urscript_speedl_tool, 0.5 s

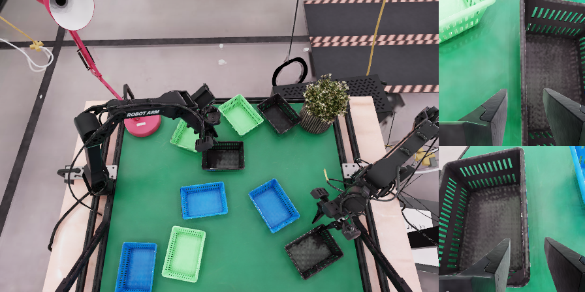R 291 936 119, -55 69 -47, -46 22 86, 27. L -46 932 431, 52 84 -18, 0 -22 -98, 28. Camera 1005, -3 92 40, 100 3 0

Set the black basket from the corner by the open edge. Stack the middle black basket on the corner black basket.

speedl(in_tool([-0.012, 0.002, 0.029, 0.00, -0.02, 0.00]), a=5) # right
rq_move(255) # right
speedl(in_tool([-0.018, 0.000, 0.041, -0.01, 0.00, 0.00]), a=5) # left
rq_move(255) # left
